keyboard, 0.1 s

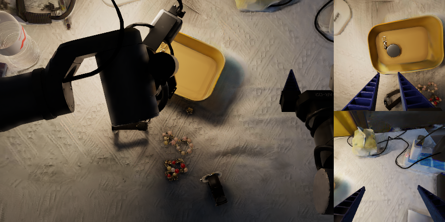R 283 921 218, 0 58 81, 100 0 0, 103. L -33 928 220, 10 96 28, 85 6 -52, 38. Camera 1011, 0 99 16, 100 0 0

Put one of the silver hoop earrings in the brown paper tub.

L> a13 f9 s3 i1 e2 l1 x8
